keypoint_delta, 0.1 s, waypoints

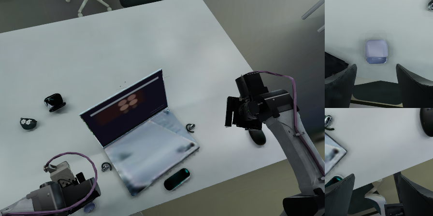R 281 692 298, 6 94 33, 99 -1 -15, 67. L -281 807 57, -18 93 31, 86 0 51, 61. Camera 895, 1 88 47, 100 -1 0

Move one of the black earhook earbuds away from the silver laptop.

R465524522502494510494496512 L500495501502498501502501502
